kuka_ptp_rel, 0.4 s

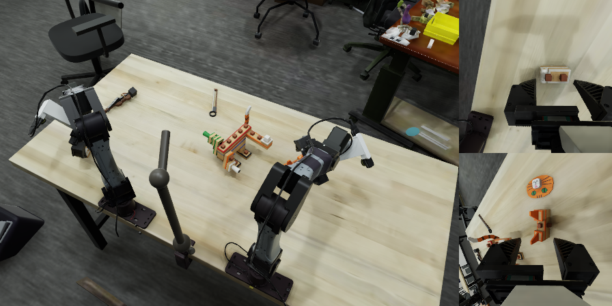R joints -10 89 63 -33 -26 32, 397 -231 113, 53 36 -77, -40 -70 -59, 77. L joints 58 95 62 -49 -10 -52, 140 536 38, -8 22 -97, 93 37 1, 89. Camera -382 -345 1064, 56 29 -78, 47 -88 0

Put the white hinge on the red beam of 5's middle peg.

R: GRIP(77.4)
L: PTP_REL {A1 0.33, A2 1.41, A3 -1.65, A4 3.24, A5 0.08, A6 0.37}
L: GRIP(89.4)
